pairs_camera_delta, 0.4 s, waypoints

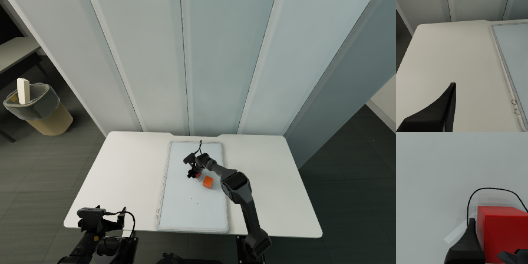R -14 254 1035, -16 50 85, 71 -54 46, 63. L -357 319 662, -1 -29 96, 100 8 4, 100. Camera 1000, 0 -65 -76

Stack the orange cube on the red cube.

R: position x=+14 y=-16 z=-41 rotation rx=+0.8 ry=-3.5 rz=-1.4 grip=+37
